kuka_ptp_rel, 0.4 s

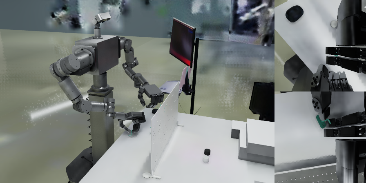R joints 116 -102 -147 -49 -95 -15 77, 250 7 30, 26 -35 -90, -86 -50 -5, 12, tips -109 -57 137, -101 -70 133, -77 -85 133, -51 -80 43, -35 -101 42. L joints -78 -54 -55 102 -104 -2 -102, 297 203 171, -29 0 -96, 96 4 -29, 21, tips -108 63 136, -102 80 134, -81 99 137, -46 83 42, -29 104 40. Camera 898 -1679 1015, -32 88 -34, 94 34 0

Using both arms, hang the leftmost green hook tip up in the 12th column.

R: PTP_REL {A1 -7.49, A2 -1.80, A3 8.82, A4 -1.35, A5 -14.54, A6 3.11, A7 4.28}
R: GRIP(10.6)
L: GRIP(18.5)
